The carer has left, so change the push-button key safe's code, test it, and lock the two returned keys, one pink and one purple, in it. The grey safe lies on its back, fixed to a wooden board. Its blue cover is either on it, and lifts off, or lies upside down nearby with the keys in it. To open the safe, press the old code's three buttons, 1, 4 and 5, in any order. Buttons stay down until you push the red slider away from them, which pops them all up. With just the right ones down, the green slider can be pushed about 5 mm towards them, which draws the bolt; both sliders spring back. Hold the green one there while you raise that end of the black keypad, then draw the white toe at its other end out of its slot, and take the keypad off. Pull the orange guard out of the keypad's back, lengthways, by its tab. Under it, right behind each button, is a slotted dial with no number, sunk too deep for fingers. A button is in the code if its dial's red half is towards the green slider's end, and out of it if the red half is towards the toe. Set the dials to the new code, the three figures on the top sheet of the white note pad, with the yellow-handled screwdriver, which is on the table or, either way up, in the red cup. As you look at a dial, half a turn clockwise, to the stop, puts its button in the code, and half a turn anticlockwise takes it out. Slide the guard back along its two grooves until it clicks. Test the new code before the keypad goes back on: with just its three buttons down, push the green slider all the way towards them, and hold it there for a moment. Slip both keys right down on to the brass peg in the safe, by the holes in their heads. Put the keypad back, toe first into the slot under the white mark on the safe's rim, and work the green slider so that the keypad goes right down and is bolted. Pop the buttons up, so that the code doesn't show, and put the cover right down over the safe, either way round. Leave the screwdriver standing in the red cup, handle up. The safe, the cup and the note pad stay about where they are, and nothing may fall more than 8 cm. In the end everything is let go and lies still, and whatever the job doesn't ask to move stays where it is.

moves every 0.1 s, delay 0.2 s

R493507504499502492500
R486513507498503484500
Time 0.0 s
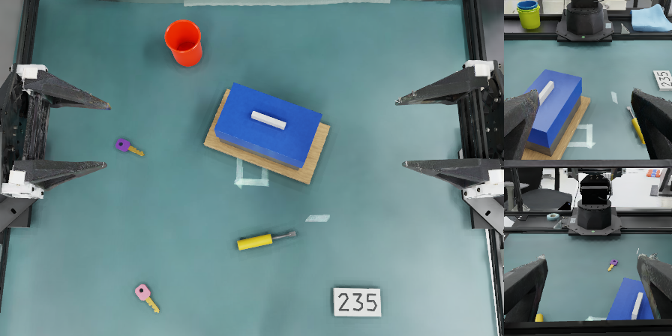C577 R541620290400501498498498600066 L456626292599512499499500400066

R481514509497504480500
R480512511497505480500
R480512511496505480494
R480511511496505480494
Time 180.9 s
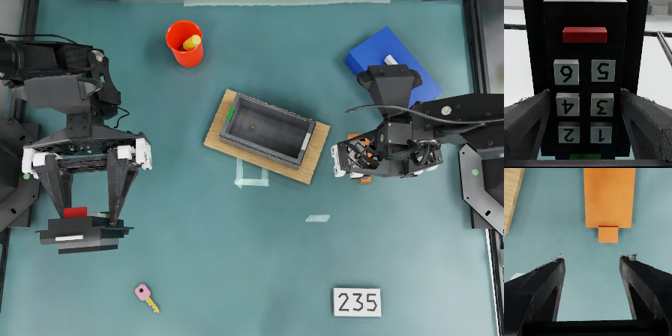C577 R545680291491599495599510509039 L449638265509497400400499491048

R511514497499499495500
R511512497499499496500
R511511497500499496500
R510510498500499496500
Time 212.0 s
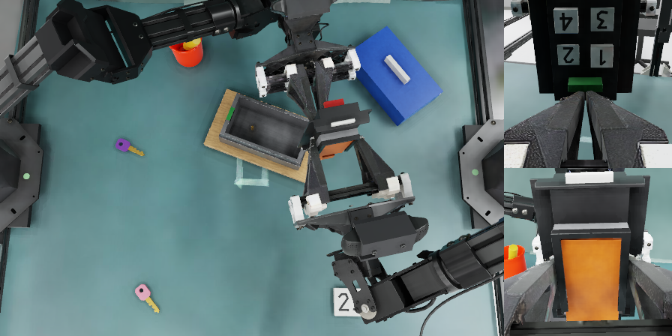C577 R525639296479499598598501521048 L524654302519494402402501480000

L500498499
L500498499
L500498499
L500498499
L500499499
L501499499
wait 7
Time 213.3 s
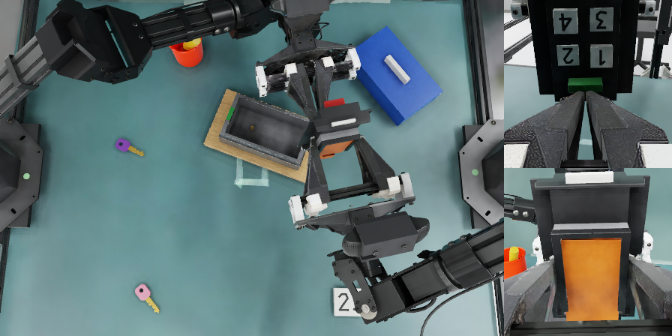C577 R525639296479498598598502521048 L523653302519493402402501481000

R499502499
R499502499
R499502499 L500507502503500502500
R499502499 L499513504506500504500
R499502499 L496512515505498504500
L493509525503495505500
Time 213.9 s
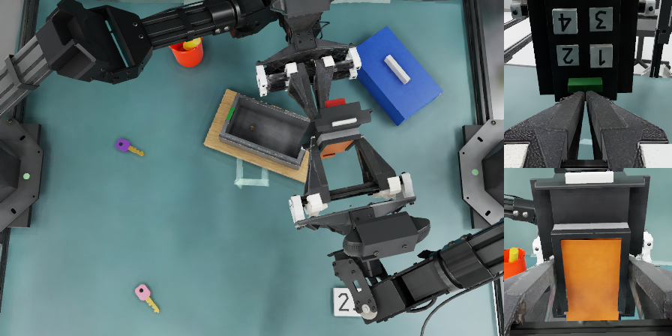C577 R525639296479498598598502521048 L524653302519496402402501481000

L487509524503494511514
L482509521505493518506
R513498496501495500490 L478506515507494521500
R526497493500490500490 L476507508507495522500
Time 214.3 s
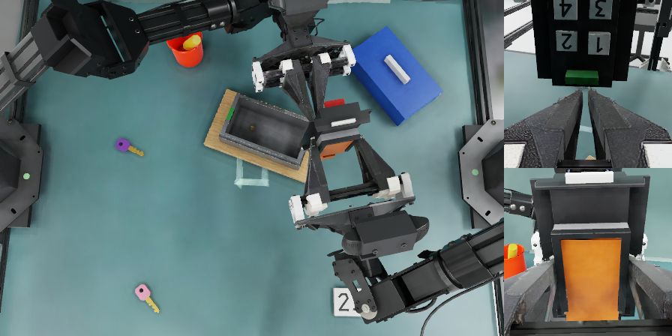C577 R525640296479499598598501521048 L521655306523499403403491477008

R536493490500487501490 L474511505508495523505
R539492488500486501490 L472512506509494523505
R539494490500487501490 L470512507511494522506
R540495491500487500490 L468513508512495522500
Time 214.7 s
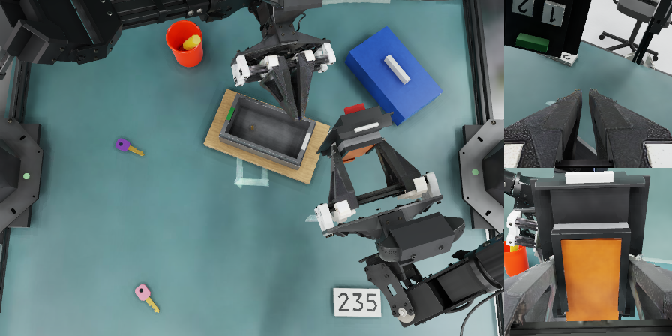C577 R535639293467499595595501533048 L514656305527512404409469471005

R540495492501487500490 L467513509513495521505
R540495492501487500490 L466514508513494521500
R526497495501492500490 L464514507514494520505
R513498499501496501490 L464515507515495519500
